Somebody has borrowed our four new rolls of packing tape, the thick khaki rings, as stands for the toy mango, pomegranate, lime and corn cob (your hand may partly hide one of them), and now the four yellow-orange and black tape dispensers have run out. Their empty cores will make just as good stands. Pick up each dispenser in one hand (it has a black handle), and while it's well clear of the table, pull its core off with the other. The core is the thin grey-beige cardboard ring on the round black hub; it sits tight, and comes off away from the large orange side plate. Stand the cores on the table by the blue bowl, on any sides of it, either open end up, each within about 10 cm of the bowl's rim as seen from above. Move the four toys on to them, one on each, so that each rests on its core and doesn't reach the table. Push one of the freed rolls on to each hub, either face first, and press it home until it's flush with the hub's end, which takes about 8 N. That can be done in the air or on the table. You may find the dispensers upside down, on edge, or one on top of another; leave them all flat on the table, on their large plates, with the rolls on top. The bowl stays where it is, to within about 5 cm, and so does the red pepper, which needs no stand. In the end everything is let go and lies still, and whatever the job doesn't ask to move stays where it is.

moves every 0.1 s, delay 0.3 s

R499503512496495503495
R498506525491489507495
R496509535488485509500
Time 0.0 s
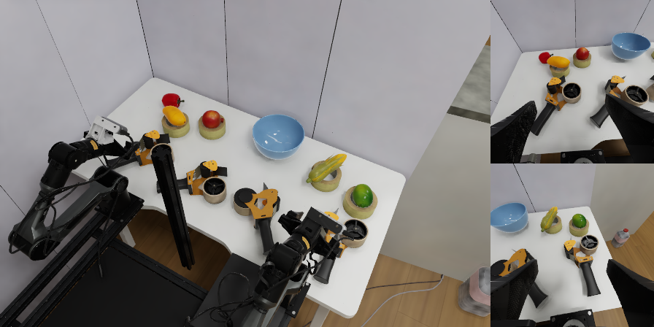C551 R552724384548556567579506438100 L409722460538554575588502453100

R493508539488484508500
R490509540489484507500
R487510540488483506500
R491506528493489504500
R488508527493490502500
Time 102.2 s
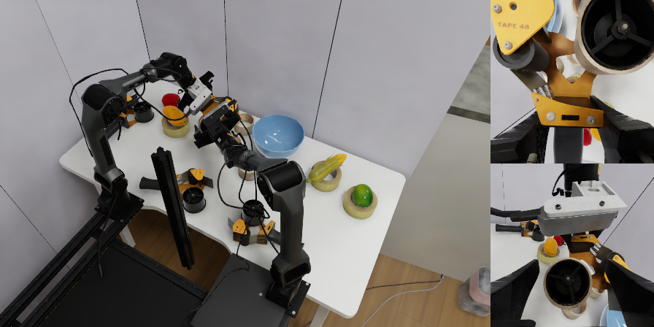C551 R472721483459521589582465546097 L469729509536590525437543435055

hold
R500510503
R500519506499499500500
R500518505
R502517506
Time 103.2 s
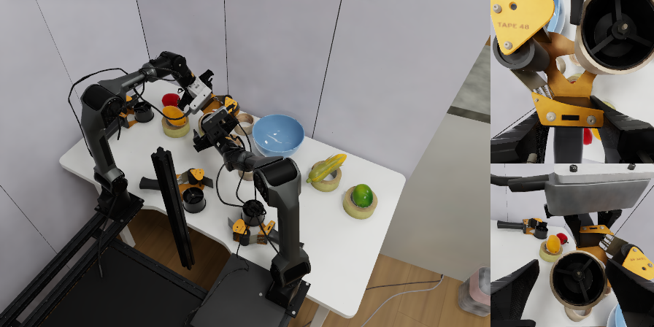C551 R471729485457522588581465548097 L469729509536590525438543435055

R506510506
R506512506
R507514506
R507515506
R508514505497502500500 L501501498
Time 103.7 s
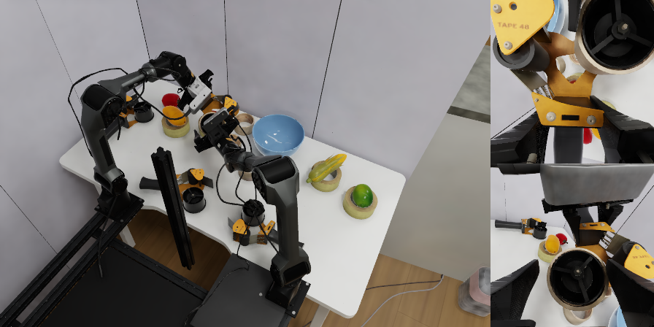C551 R470730486457519588580464547097 L469729510535590526437543435055

R508514504496502499500 L501500498
R509515503496502499500 L501500498
R509514503495502499500 L501501498
R508514503495502499500 L501500498
R506512501496501500500 L501500498
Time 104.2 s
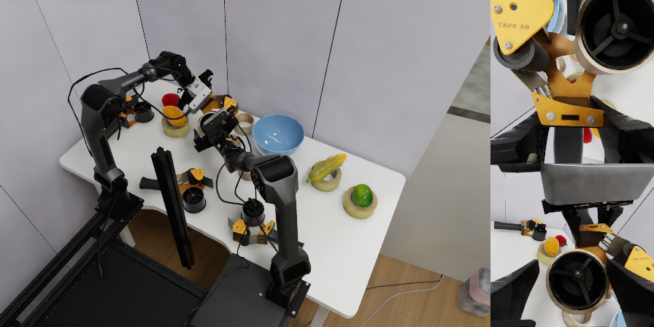C551 R470730487456517588580463547097 L469729510535590526437543435055

R502504499
R500498499
R499496498
R499496499
R499497499
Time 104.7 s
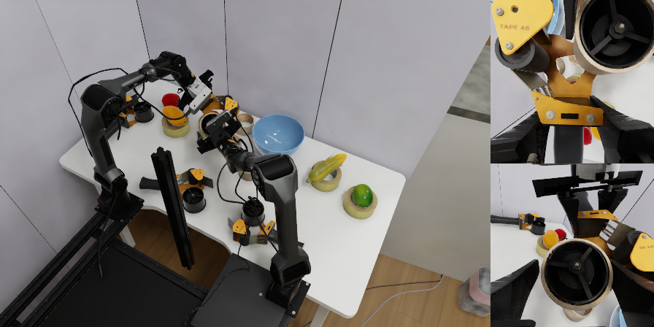C551 R473734488458522588581466547097 L469729509536590525437543435055

R500497499
R500497499
R500496500
R500496500
R500496500
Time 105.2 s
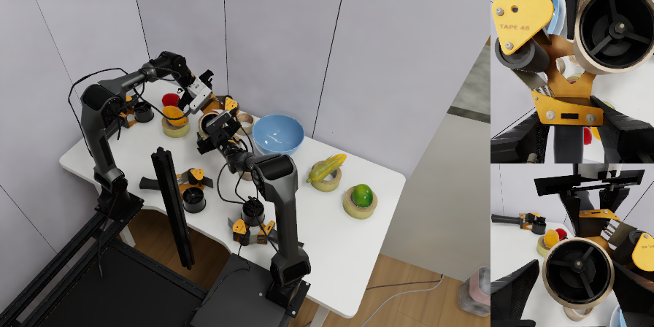C551 R472735488458522588581465548097 L469729509536590525437543435055

R500497500
hold
hold
hold
R500500501500500500470
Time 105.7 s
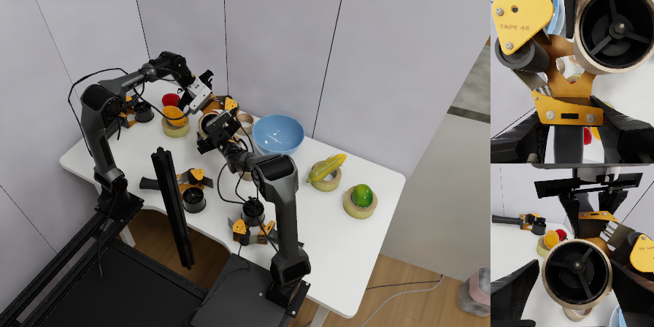C551 R472734488458522588581465548097 L469729509536590525437543435055

R500500501500500500470
R499500500500500500483
R499500500500500500484
R499500500500500500484
R498493496
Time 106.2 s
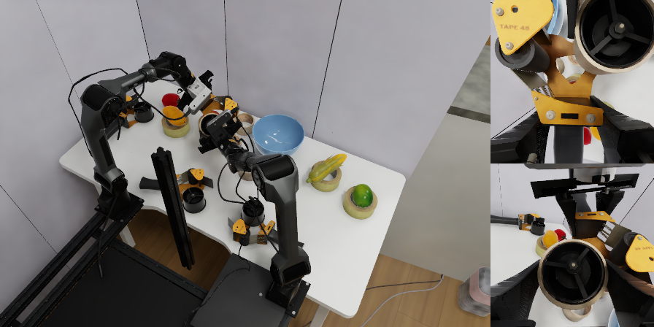C551 R473734488458521588581465547083 L469729509535590525437542435055

R497486492
R496479488
R494472485 L500501502
R491465483 L499502504
R490460481 L499502505
R491469486 L499502505
R493479491 L499502504
R497494496
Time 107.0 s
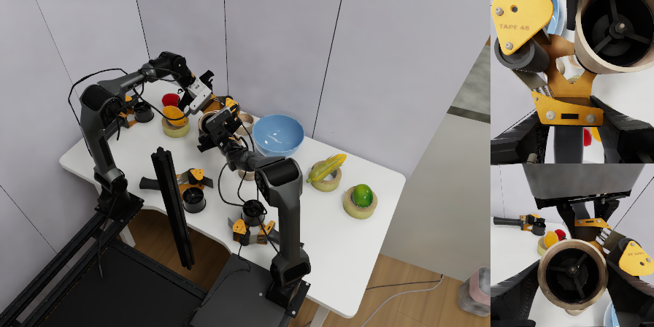C551 R473726484459524588581466547083 L470728508536590524437543435055

L501501496
R499502499 L501500496
L501500496
L501501496
L500501497
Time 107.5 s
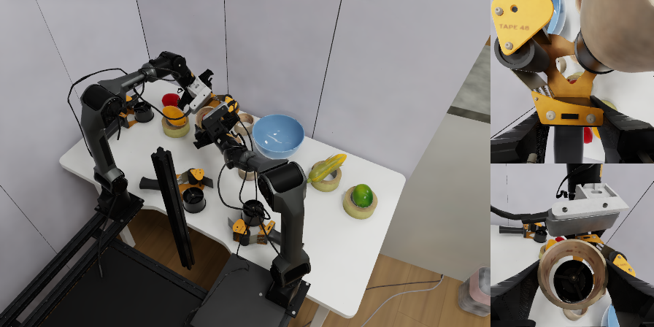C551 R471720481458520588581465547083 L469729510536590526438544435055

L500501497
L501501498
hold
hold
hold
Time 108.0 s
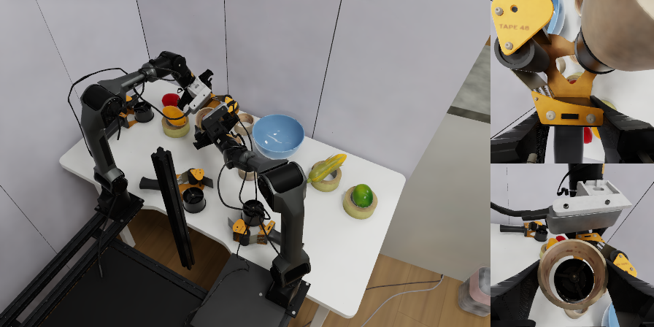C551 R471721481458521588581465547083 L469729510535590526437543435055

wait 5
R511504491499501500490 L491505499497493499490
R522509482499502500490 L482511498493487498490
R521511484 L483510498493487498490
R528511487498505502490 L481508500494486497490
R535509488497508503490 L480506500494484496490
R535507489497509503490 L481505500494485496490
R539508490496511505490 L481506500494484496490
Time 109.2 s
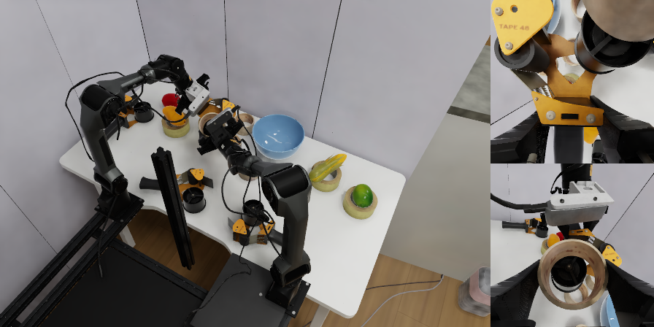C551 R476723476459524588582466547083 L465733508533592521445537425055

R542509491495513506490 L481506499494484496490
R543509491494514505490 L481506499494484496490
R544510489494515506490 L481508499494484497490
R545512487493515505490 L481509498494484497490
R543515486492514505490 L481509498494484497490
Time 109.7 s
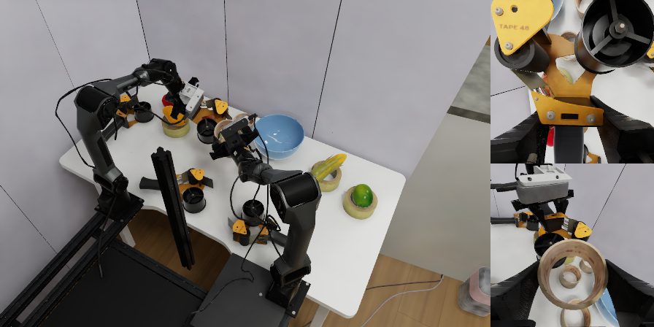C551 R491725471471527592590474536083 L457737506532593518463530412055

R542520487491515506490 L480512497494483497490
R542525488490516506490 L479515496494482497490
R536524490491513505490 L482514496495484497490
R534529493491514505490 L481516495494483497490
R533533496491515506490 L480519494494482497490
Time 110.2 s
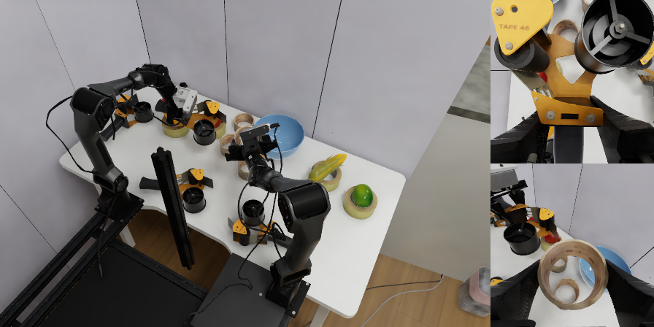C551 R507729466487533593597485519083 L450743504530594516483521404055

R528531498492514505490 L482516495495484497490
R528536502492515504490 L482517494495484498490
R529539504493516504490 L482517493495484498490
R528538505493516503490 L482517493495484498490
R530539504493517503490 L482519491495484498490
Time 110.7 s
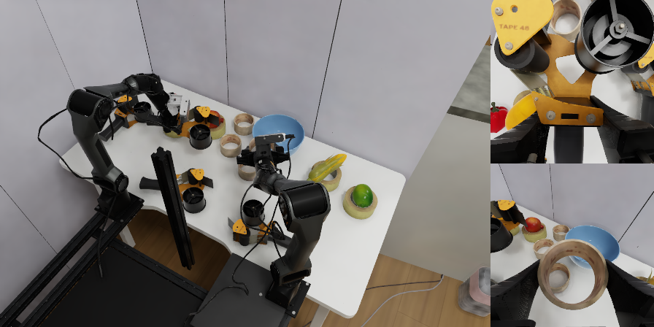C551 R518738465501543590600494502083 L443751501529595513503513401055

R530540503494517503490 L482520491495484498490
R529536503495516502490 L483519491495485498490
R527537501496515502490 L485523492496487499490
R526539501496514501490 L487528493497489499490
R523537500497513501490 L489529494497490499490
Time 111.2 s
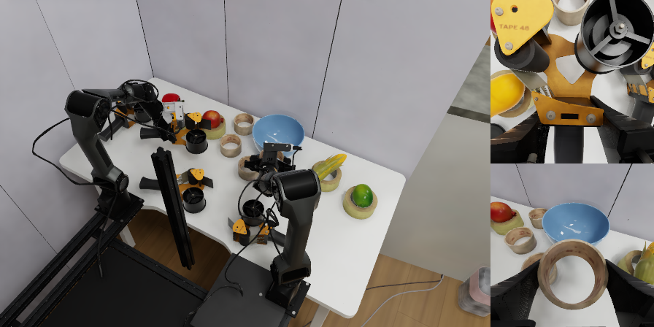C551 R527754466517552584598498481083 L437759497528595511524504403055

R519535500498510501490 L491531496498493500490
R515530500499508500490 L494530497498496501490
R512526500500506500490 L495527498
R509521500500503499490 L495523498
R507515501 L496517497
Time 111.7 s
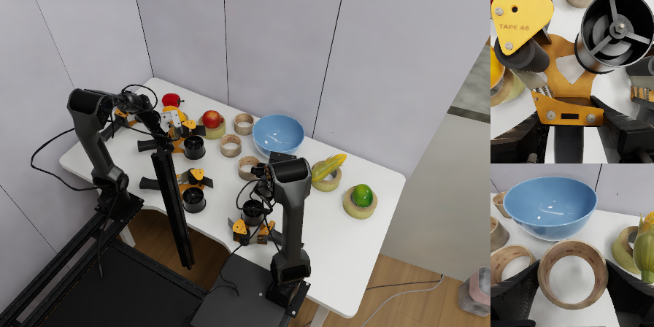C551 R534768465528557577594499467083 L434769495528595512536501407055

R505513501 L496515497
R505512501 L496513496
R504512501 L496513496
R504512501 L496513495
R504511501 L496513495
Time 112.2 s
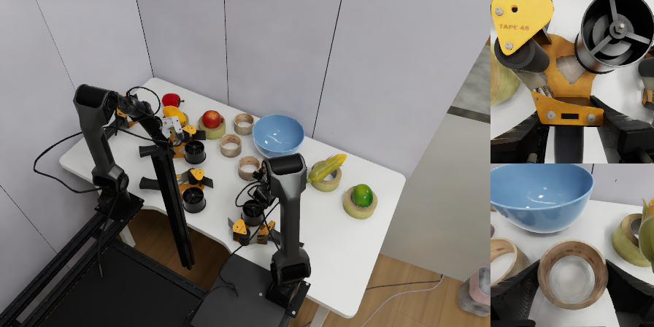C551 R535774465530557576593498465083 L434775496528595512536501407055

R504511500 L495513495
R504509500 L495511495
R504507500 L496508494
R504505500 L496506494
R504505500 L496505494
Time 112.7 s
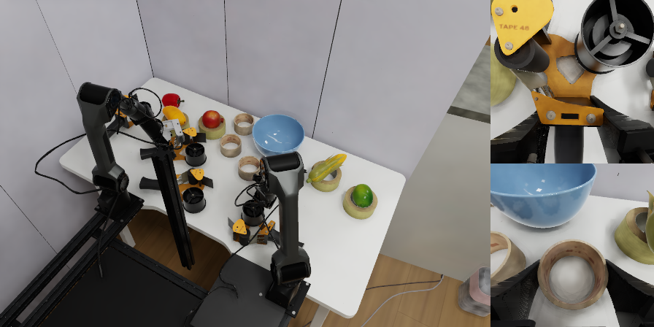C551 R536777465530557576593498464083 L434779496528595513536502407055

R504505499 L496505494
R504505499 L496505494
R503505499 L496504495
R502505498 L498502496
R502504498 L498502497
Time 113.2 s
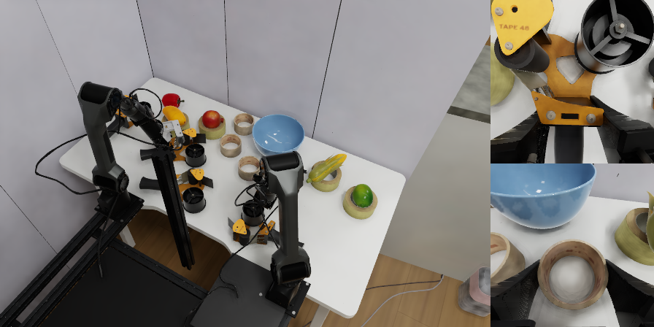C551 R536778466530556577593498465083 L433780495528595512536501407055

R501504498 L498502497
R501504498 L499502497
R501504498 L499501498
R501504498
R500503498
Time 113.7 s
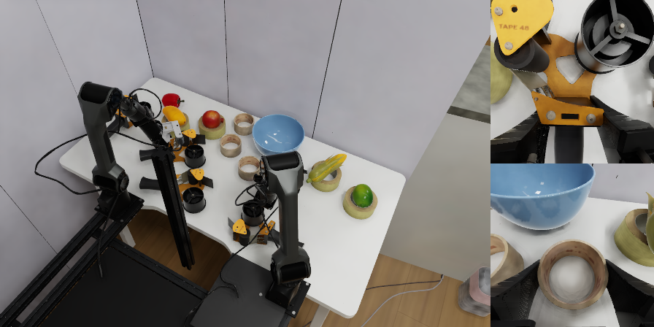C551 R536778466531555577593499464083 L433780495527595512536501407055

R500503498
R500503498
R500503498
R500503498
R500502498
R500502498
R500502498
R500502498
R500502498
R500502499
R500502499
R500502499
R500502499
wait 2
R500501499499500500515 L500500500500500500540
R500501499499500500515 L500500500500500500540
R500500500500501500510 L500500500500500500536
R500488505505502501500 L501500500500500499516
R500485508507501501500
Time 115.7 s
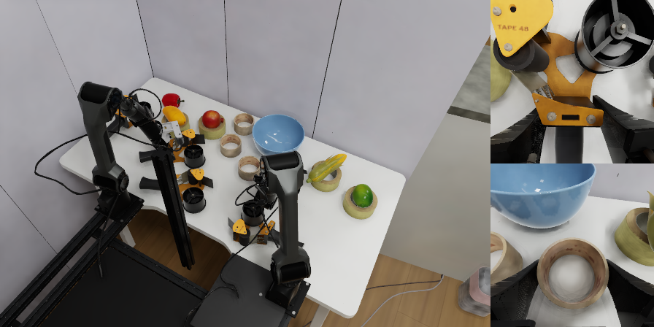C551 R536782464530560574594496466096 L432780495527596512537501407083

R500486508506501501500
R500487507506501501500
R498490505504500500500
R499479504
R499467503
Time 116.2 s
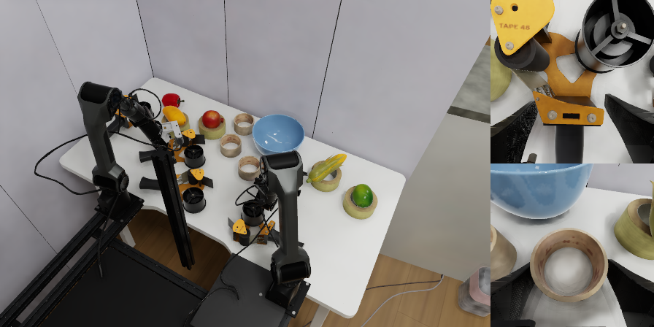C551 R537780464531559575593497464097 L432780495527595512537501407098

R498474501
R497476505498497503500
R495474511497495506500
R497470519496491508500
R502469524495490509500
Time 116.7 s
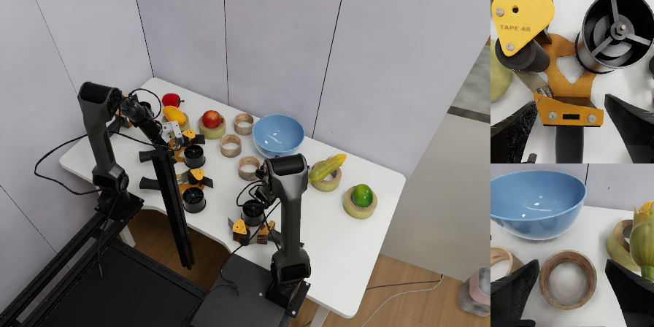C551 R537770466531555577593499463097 L433780495528595512537501407098

R502480518495491507500
R509480517493488506500 L498487498
R517477518491486506500 L496473497
R532472512487487503500 L496459500
R541470504485489499500 L497452505
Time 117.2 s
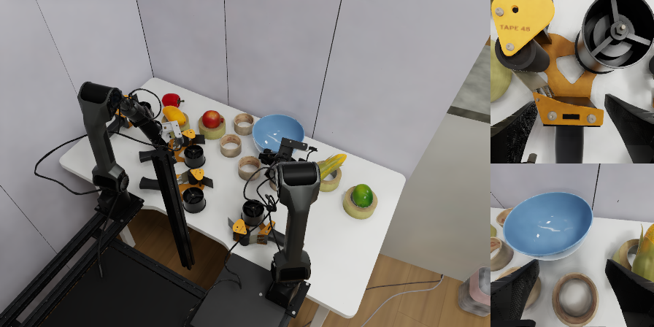C551 R539758475517561578595509471097 L433780495528595512538500407098

R543479492484493497500 L502455512501501500500
R542488485484497495500 L506461515
R538494483486498495500 L509467517502502500500
R537500481487498496500 L514471521502502499500
R538502479487498496500 L519474526502503499500
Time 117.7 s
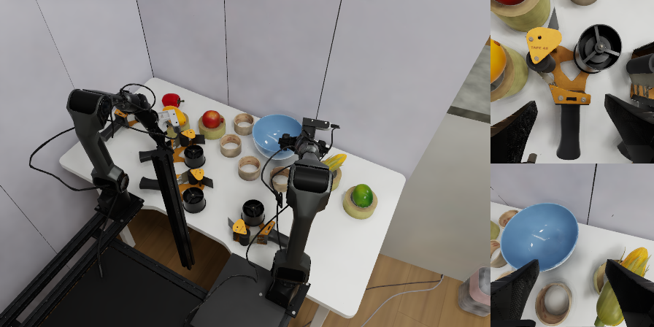C551 R555746478508572569598507481097 L433764497529595510536499407098

R537504479487498496500 L522477527502503499500
R535508477487498497500 L524482528501503499500
R535513476487497498500 L526484528501503499500
R535517474486497498500 L527485528501504498500
R534518472486497500500 L529488528502504498500
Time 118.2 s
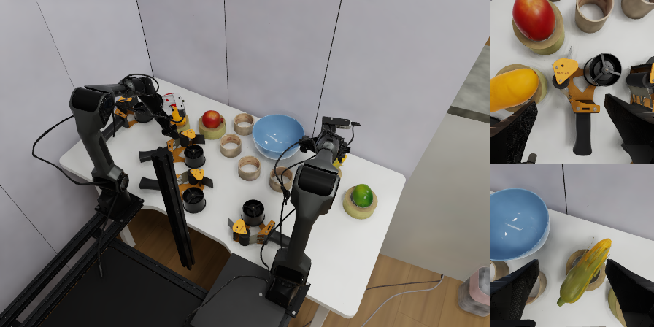C551 R571745470511581558598500481097 L440755507531594511534500406098

R533517471486497501500 L530491527502504498500
R532516470487496501500 L532493526501503498500
R531516468487496502500 L534497525501503498500
R529515467488496503500 L535500525501503498500
R526514468488496503500 L533501523501503498500
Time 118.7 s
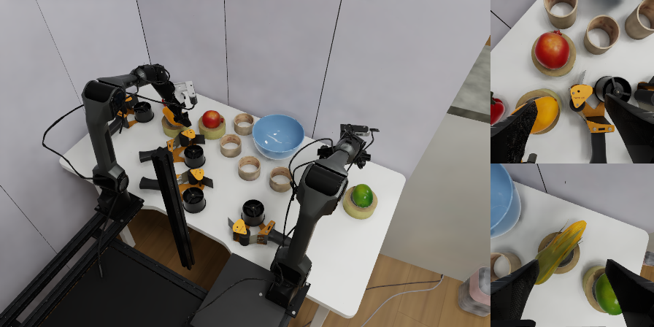C551 R586750460512589545598496483097 L451751519534593511528501404099

R517511476491496503500 L524500516501503499500
R512509480493496504500 L521500512
R510508481493496504500 L520500510501502498500
R510508481494497504500 L520500509
R508507484495498504500 L517500508
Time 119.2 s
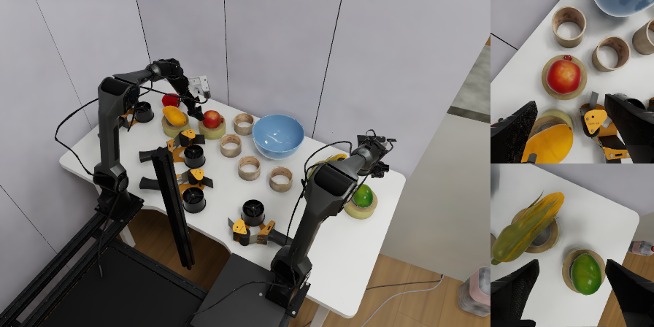C551 R597753449509593535599495487097 L462754527536593510524500403099

R505507486495498504500 L516499507501501499500
R503506489496498504500 L514498506
R502506490496498504500 L512497505501501499500
R502506491496498504500 L511497505
R502506491496498504500 L511497505
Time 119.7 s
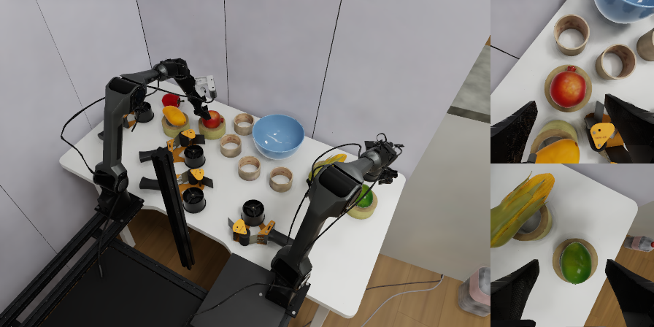C551 R601754443507595530599497488097 L467756530537592509523500403099

R502506491497498503500 L511497504501501498500
R501505493497498503500 L509496503
R499505495498499503500 L507496501
R497505496498499503500 L506495501
R497504497498499503500 L505495501
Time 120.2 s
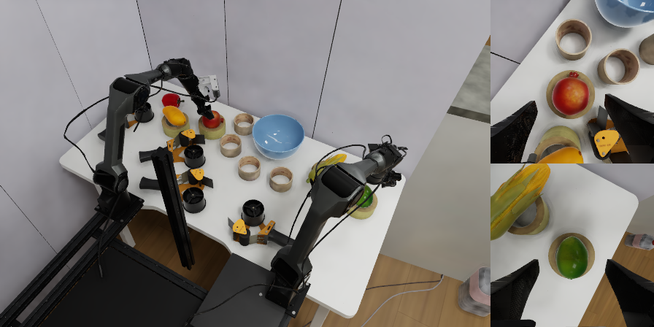C551 R603755441505596529599497489097 L470757532538592509522500402099

R497505497498499503500 L505495500
R497505497498499503500 L505494501
R497503498498499502500 L505495500
R498501499 L503496500
L501498500
hold
